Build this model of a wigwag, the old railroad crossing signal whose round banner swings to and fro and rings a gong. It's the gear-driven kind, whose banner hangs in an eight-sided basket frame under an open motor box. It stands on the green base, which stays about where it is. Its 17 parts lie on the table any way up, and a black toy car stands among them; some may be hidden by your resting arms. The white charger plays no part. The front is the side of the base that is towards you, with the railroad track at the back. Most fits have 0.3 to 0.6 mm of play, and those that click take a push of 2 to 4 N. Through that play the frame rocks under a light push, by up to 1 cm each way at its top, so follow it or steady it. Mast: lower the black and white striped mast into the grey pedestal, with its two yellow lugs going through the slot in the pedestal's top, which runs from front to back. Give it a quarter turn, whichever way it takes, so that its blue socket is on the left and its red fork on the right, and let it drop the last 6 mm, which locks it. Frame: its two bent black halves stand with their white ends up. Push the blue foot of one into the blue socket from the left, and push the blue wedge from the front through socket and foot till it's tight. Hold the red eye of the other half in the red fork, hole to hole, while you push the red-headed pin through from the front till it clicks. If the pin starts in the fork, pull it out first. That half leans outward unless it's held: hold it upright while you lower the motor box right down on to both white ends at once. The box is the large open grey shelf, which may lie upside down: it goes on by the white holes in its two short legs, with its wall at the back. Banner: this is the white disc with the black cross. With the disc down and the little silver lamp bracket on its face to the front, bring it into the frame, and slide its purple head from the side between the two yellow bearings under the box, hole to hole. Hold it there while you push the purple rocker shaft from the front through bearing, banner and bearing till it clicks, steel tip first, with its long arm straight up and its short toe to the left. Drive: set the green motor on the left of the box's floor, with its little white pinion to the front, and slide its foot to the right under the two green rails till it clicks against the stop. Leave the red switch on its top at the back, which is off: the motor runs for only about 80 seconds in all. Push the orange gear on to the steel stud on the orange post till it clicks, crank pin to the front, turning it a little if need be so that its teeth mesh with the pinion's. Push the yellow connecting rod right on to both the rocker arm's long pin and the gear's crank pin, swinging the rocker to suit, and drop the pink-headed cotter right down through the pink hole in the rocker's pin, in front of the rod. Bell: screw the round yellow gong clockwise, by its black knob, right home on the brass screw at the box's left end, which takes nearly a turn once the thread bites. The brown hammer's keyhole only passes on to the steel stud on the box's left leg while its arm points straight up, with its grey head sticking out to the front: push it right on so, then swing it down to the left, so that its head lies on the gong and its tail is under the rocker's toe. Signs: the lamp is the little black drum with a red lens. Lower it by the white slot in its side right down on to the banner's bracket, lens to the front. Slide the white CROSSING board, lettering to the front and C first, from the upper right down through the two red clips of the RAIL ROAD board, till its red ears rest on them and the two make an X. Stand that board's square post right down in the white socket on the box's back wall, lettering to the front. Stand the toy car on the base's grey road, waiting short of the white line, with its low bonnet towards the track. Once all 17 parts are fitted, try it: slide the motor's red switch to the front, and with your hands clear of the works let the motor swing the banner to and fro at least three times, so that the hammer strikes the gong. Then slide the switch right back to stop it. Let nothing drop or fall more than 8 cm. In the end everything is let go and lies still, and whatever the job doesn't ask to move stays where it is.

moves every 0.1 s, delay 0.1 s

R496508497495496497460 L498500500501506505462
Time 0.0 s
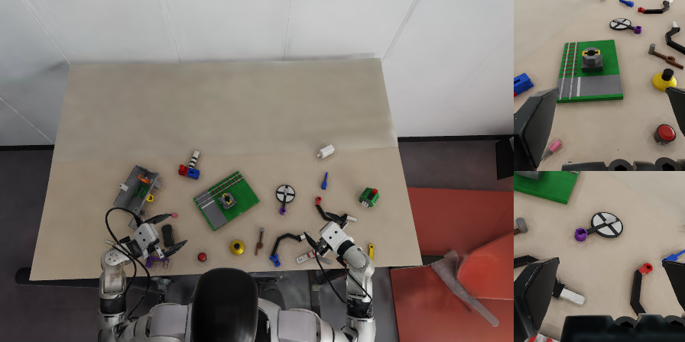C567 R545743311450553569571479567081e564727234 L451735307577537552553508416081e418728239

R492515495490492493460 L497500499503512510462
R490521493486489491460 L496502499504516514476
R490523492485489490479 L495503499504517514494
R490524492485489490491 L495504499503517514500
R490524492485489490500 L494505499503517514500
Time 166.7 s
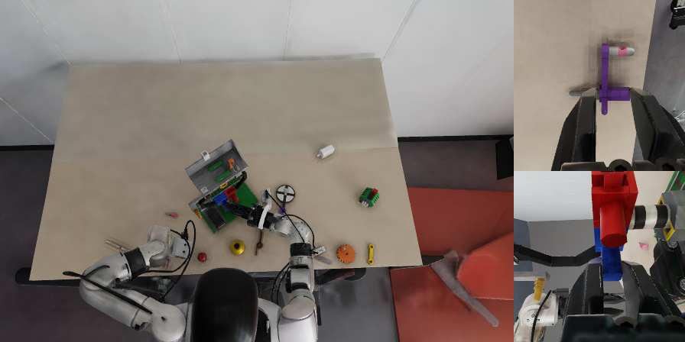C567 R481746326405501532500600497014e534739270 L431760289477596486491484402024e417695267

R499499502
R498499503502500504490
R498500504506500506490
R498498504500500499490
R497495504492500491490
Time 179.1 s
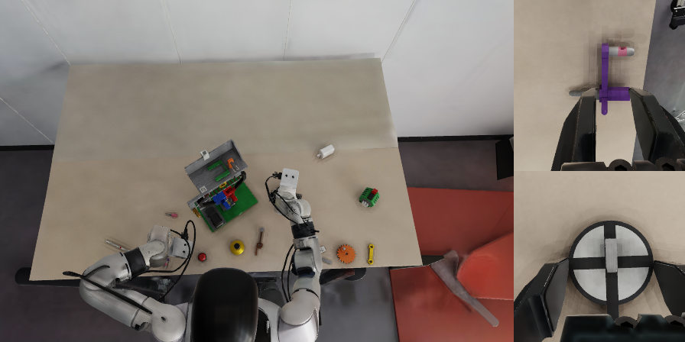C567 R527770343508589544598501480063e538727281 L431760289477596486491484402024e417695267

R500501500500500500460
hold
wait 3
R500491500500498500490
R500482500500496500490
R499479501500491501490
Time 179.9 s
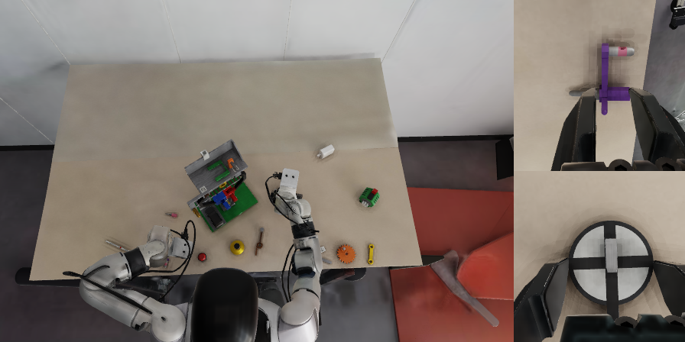C567 R528769342509590543598498482063e539726282 L431760289477596486491484402024e417695267

R497479505501488502490
R498486504501483502490
R497492502500479502490
R500496500500477500490
R498496500501476500490
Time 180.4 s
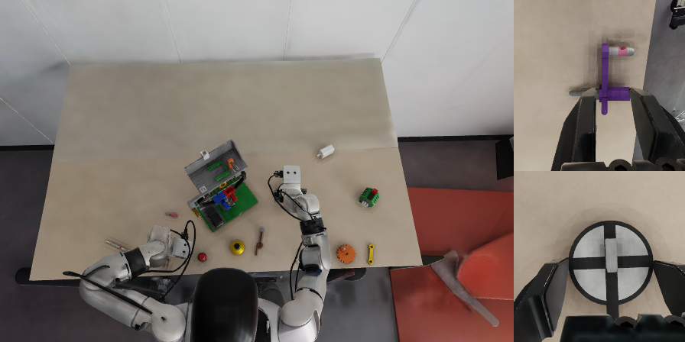C567 R528764343498590544600501503063e543721283 L431760289477596486491484402024e417695267

R498498497501476500490
R498497497501476501490
R498496496501476501490
R499495495502476501490
R500496493502476501490
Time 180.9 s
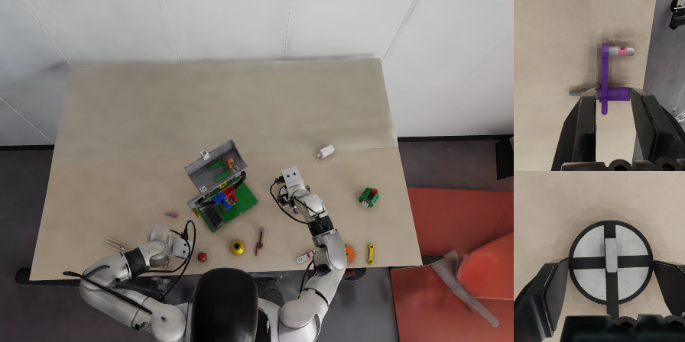C567 R529764340483590539593501538063e551715282 L431760289477596486491484402024e417695267

R500495492502476501490
R500494491502476501490
R500494490502476501490
R501494489502477501490
R502494488502477501490
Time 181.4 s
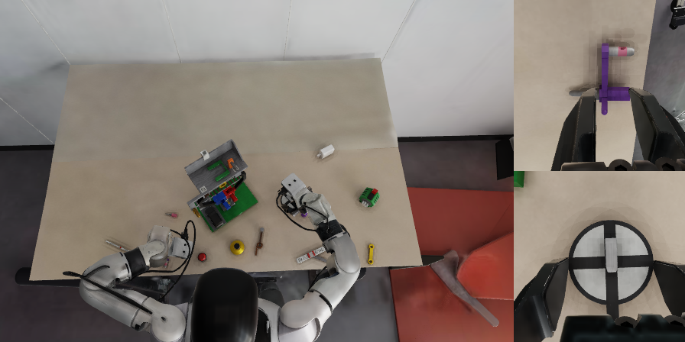C567 R530764333469590529571502570063e557711278 L431760289477596486491484402024e417695267

R504494487503477501490
R505495484502476501490
R505495483502476501490
R506495482502477501490
R507495481502477502490
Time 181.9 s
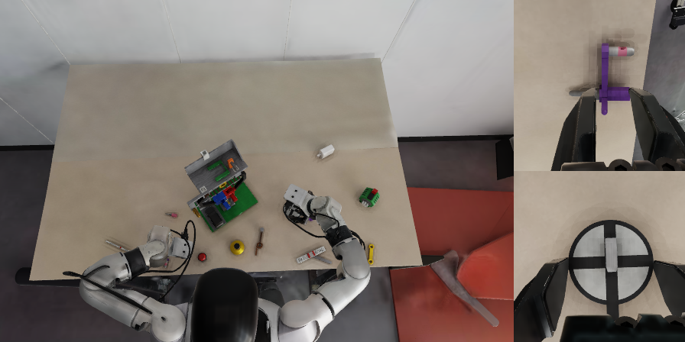C567 R532763325461590518545502589063e561708274 L431760289477596486491484402024e417695267

R508495480502477502490
R509495479502477501490
R511495479502478501490
R508495487502486501490
R507498490502488501490
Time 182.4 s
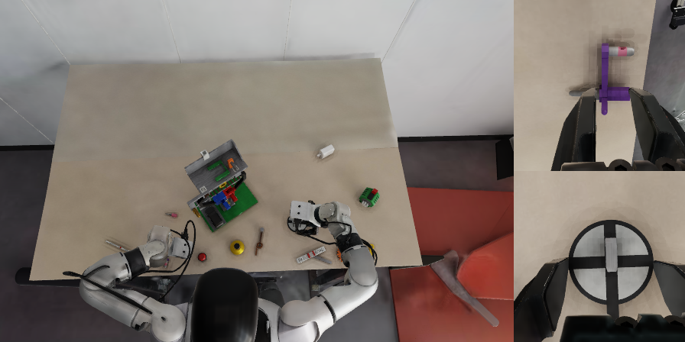C567 R536763313455589502509502600063e565707270 L431760289477596486491484402024e417695267

R508500490502490501490
R508501489502490501490
R507502494502493501490
R505503498502496501490
R504504500
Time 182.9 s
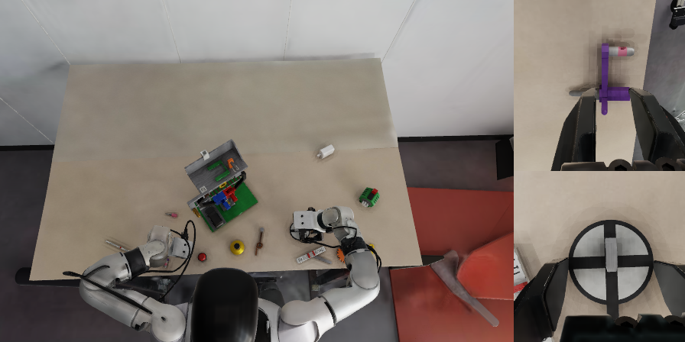C567 R538765309455589497495501600063e566708268 L431760289477596486491484402024e417695267

R503505500501499501490
R502505500501499501490
R503505500501499501490
R503503501
R502500503
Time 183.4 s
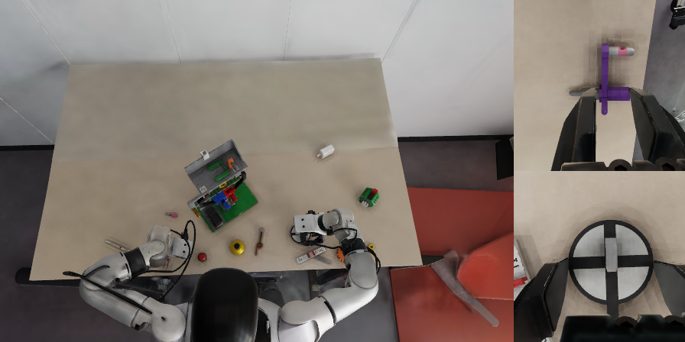C567 R538768307455589495491502600063e565710268 L431760289477596486491484402024e417695267

R502498503
R501497503
R501497503
R502498503
R502497503
R501497503
R500498502
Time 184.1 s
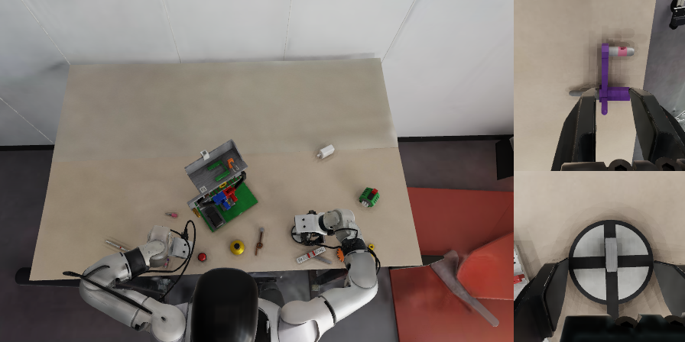C567 R539768308455589496492501600063e565710268 L431760289477596486491484402024e417695267

hold
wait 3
R500502500
R500503500500499499490
R500504500
R500505499
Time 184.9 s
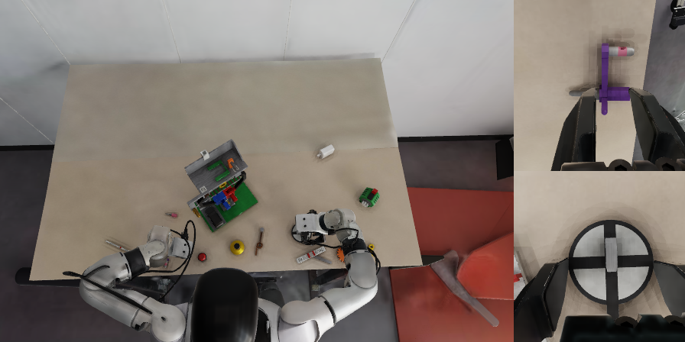C567 R539768308454589496493500600063e565710268 L431760289477596486491484402024e417695267

R500504499
R500504499
R500505499
R500505499
R500505498
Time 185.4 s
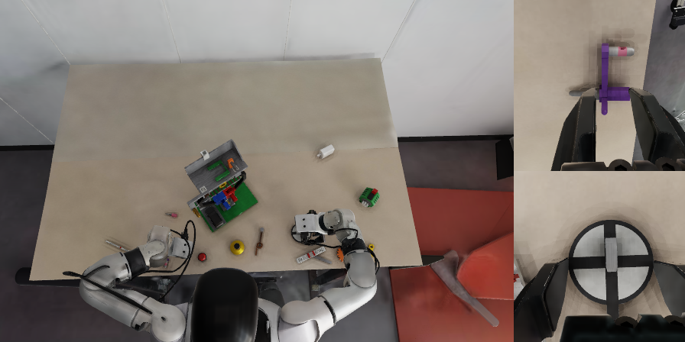C567 R539769308454589496492500600063e565711268 L431760289477596486491484402024e417695267

R500505497
R500504497
R500503498
R501503498
R501503498
R501503498
R501503498
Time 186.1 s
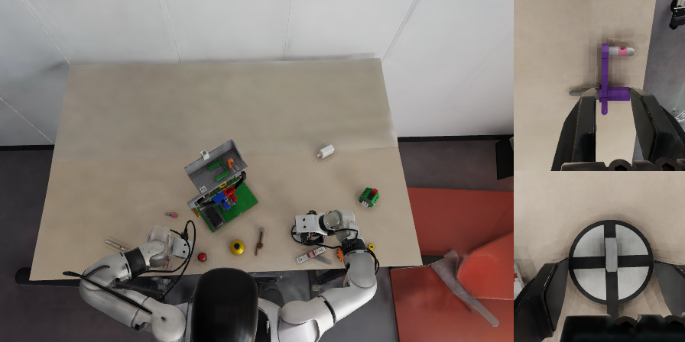C567 R539769308454589496492500600063e565711268 L431760289477596486491484402024e417695267

R500500500500500500490
hold
R500499500
R501498500
hold
R500499500500500500514
R500498501500500500508
R500498500500500500506
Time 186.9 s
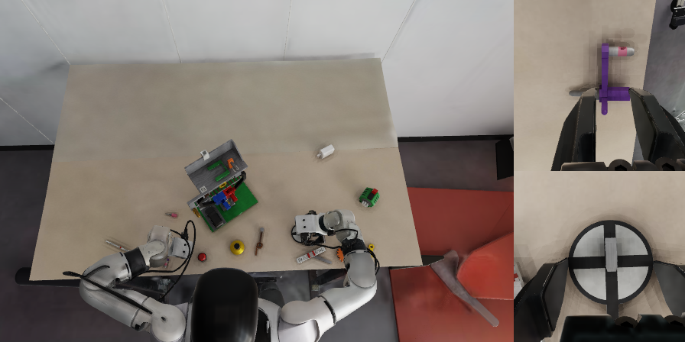C567 R539769308454589496492500600068e565711268 L431760289477596486491484402024e417695267

R500499500
hold
hold
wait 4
R505489501500500500508
R510479502500501499507
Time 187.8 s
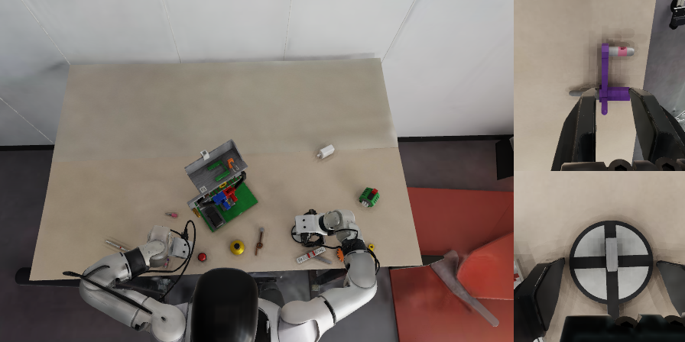C567 R540769308455589496492500600073e565710268 L431760289477596486491484402024e417695267

R509473502501502496500
R505472503501503495500
R499477501500504490500
R495482501500506487500
R493490500500508483500
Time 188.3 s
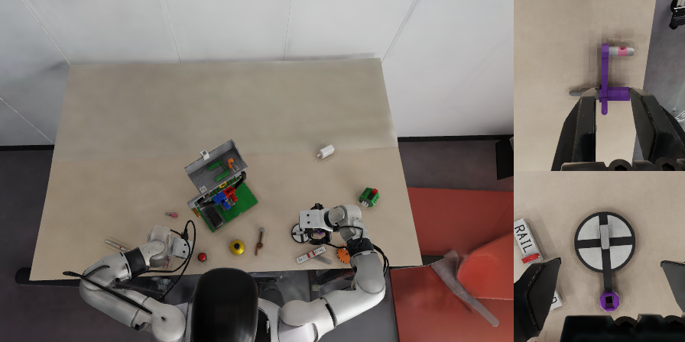C567 R543758309463593499497500600078e567703266 L431760289477596486491484402024e417695267

R495497498499509480500
R496504498499510479500
R497508499500509480500
R499508499500506486500
R501506500501505489500
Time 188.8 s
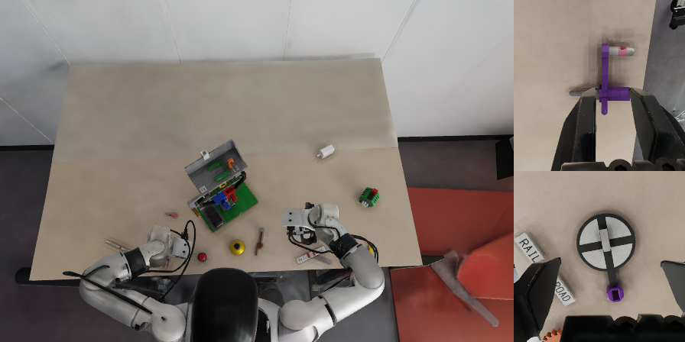C567 R539758308491600499510502599078e565700270 L431760289477596486491484402024e417695267

R500507501501504491500
R498508501502503491500
R499507502502503491500
R499506502502503491500
R499504503502502494500
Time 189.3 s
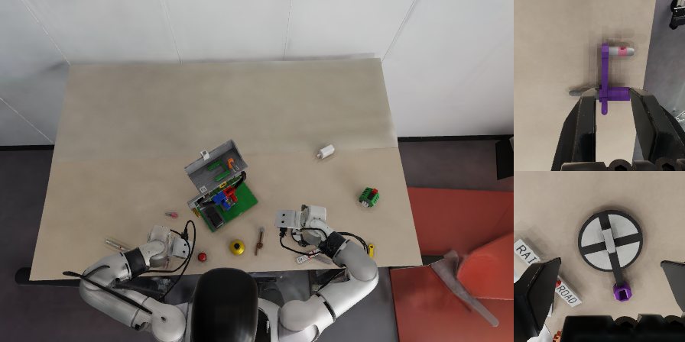C567 R539761307502600499516501599078e563701273 L431760289477596486491484402024e417695267

R501502502502500497500
R501500503
R499499503
R500500503
R500500503
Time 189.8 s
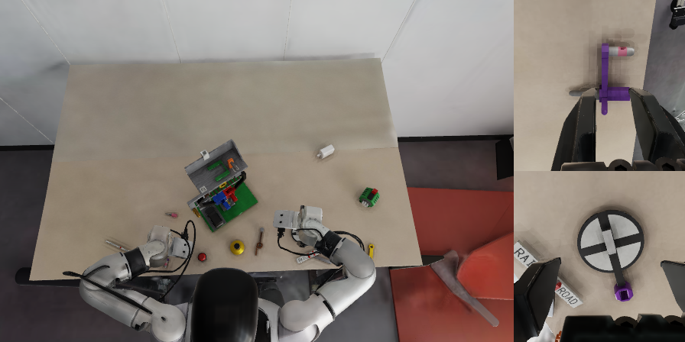C567 R539761307505600499517500599078e562702274 L431760289477596486491484402024e417695267

R500500502
hold
hold
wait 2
R499503500
R499506500
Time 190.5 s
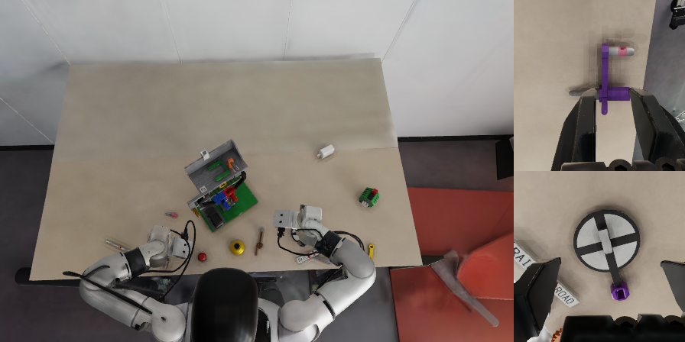C567 R539762308505600500516499599078e562702274 L431760289477596486491484402024e417695267

R500507500
R501508500
R502508500
R501507500
R501507501500501499500
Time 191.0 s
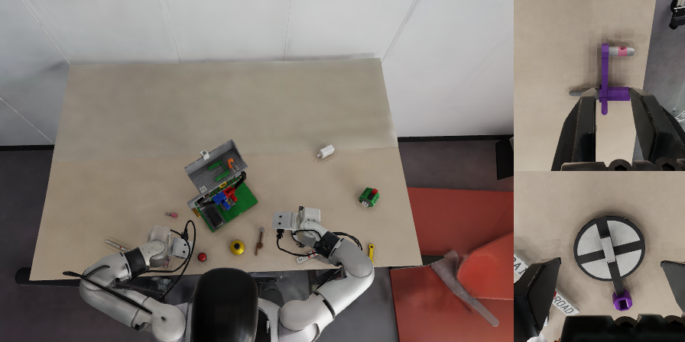C567 R539765308505600500516499599078e562704275 L431760289477596486491484402024e417695267

R501508501
R502507500
R502506500
R502506500
R501506500
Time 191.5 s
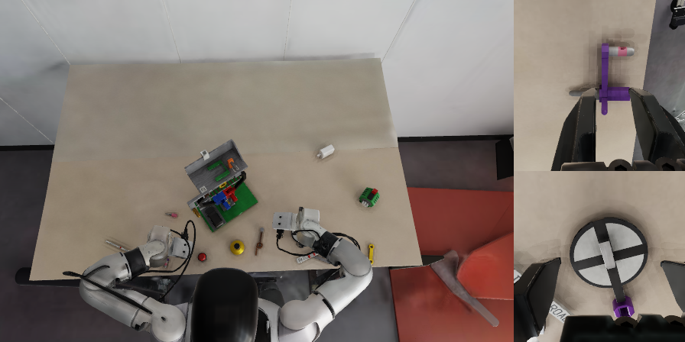C567 R539767308506600500517499599078e561705275 L431760289477596486491484402024e417695267

R501505500
R501504500
R501503500
R501502500
hold
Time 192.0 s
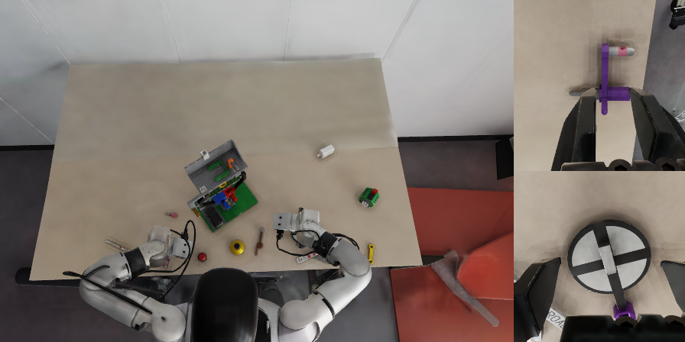C567 R539769308506600501517498599078e561706275 L431760289477596486491484402024e417695267

hold
hold
R501501499499500500460
R501501499499500500460
R500500499500500500460
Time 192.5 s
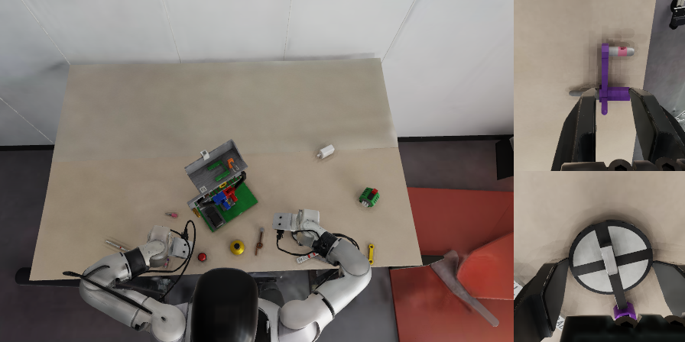C567 R539769308506600500517499599064e561706275 L431760289477596486491484402024e417695267

R500500499500500500460
R500500499500500500460
R500500499500500500460
hold
hold
